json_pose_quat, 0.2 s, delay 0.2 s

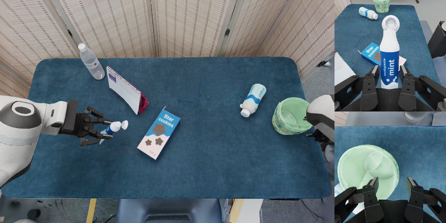R 470 -546 149, 16 1 -99, -99 -4 -16, 52. L 432 213 224, 3 -77 -64, -100 -3 0, 37. Camera 223 -8 896, 38 2 -92, 1 -100 -2
{"right": {"position": [0.470, -0.546, 0.149], "rotation": [0.061, -0.718, 0.691, -0.056], "gripper": 0.052}, "left": {"position": [0.432, 0.213, 0.224], "rotation": [0.295, 0.652, -0.629, 0.305], "gripper": 0.037}}

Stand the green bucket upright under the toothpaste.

{"right": {"position": [0.461, -0.545, 0.131], "rotation": [0.061, -0.718, 0.691, -0.055]}, "left": {"position": [0.433, 0.213, 0.224], "gripper": 0.000}}
